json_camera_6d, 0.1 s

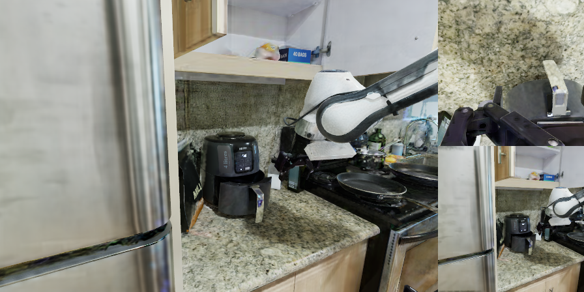R 246 110 673, -10 86 50, -97 3 -26, 87. Camera 487, 0 -98 -22
{"arm": {"position": [0.246, 0.110, 0.673], "rotation": [0.237, 0.505, -0.830, -0.966, 0.034, -0.255], "gripper": 0.087}}

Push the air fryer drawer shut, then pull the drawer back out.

{"arm": {"position": [0.209, 0.116, 0.705], "rotation": [0.271, 0.544, -0.794, -0.956, 0.056, -0.288], "gripper": 0.087}}
